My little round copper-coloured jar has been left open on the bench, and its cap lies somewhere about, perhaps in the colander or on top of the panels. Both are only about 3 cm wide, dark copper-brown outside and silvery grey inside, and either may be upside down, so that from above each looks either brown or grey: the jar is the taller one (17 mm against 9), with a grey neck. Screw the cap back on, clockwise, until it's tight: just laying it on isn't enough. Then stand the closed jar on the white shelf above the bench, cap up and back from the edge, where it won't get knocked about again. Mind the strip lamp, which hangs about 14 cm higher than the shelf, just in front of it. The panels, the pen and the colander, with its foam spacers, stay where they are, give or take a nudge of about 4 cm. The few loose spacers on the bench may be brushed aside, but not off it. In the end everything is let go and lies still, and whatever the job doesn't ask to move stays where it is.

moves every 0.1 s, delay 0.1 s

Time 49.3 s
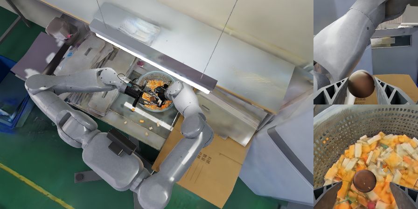C572 R495825364445582518531500595054e540725293 L503759334591510459458509409030e369740344

R498505500
R498505500
R499505501
R498505501
R498504501
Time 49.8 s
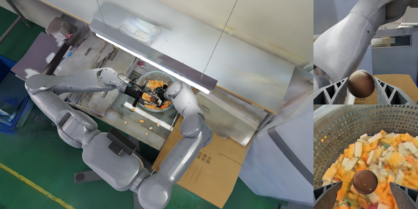C572 R494828364445582518531500595054e539727293 L503759334591510459458509409030e369740344

R498504501
R499505501
R498505500
R498505500
R498505500
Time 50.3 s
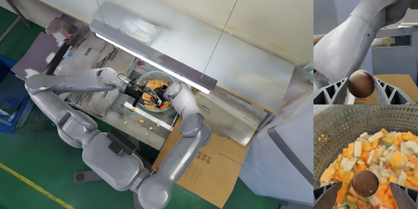C572 R494830364445582518531500595054e539728294 L503759334591510459458509409030e369740344

R498505501
R498505501
R499503501
R499504500
R498504501
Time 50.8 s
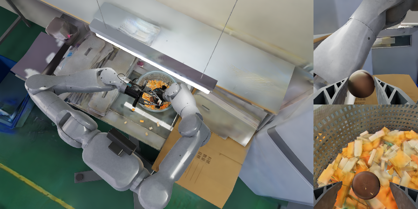C572 R493831365445582518531500595054e538730294 L503759334591510459458509409030e369740344

R498505501
R498504501
R499503500
hold
hold
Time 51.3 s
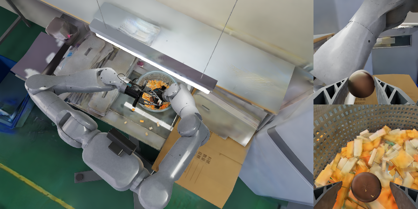C572 R492833365445582518531500595054e537731294 L503759334591510459458509409030e369740344

hold
R500500501500500500460
R500500500500500500460
R500500500500500500460
R500500500500500500468
R500500500500500500468
